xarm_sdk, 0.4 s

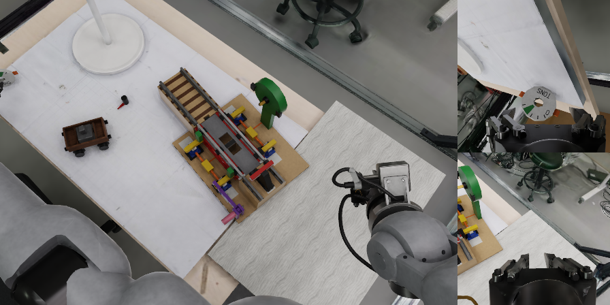R 469 -5 246, 55 29 -78, 67 -71 21, 24. L 117 877 59, 67 56 -48, -74 45 -50, 87. Camera 91 35 1016, 29 24 -93, 64 -77 0
right.set_servo_cartesian([468.8, -4.6, 245.6, 165.0, -35.9, 52.3])
right.set_gripper_position(236)
left.set_servo_cartesian([117.3, 877.3, 59.1, -134.0, 45.7, -84.7])
left.set_gripper_position(847)

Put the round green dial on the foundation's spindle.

right.set_servo_cartesian([468.8, -4.5, 245.6, 165.0, -36.0, 52.2])
right.set_gripper_position(239)
left.set_servo_cartesian([139.9, 894.5, 49.9, -134.0, 45.7, -84.3])
left.set_gripper_position(850)
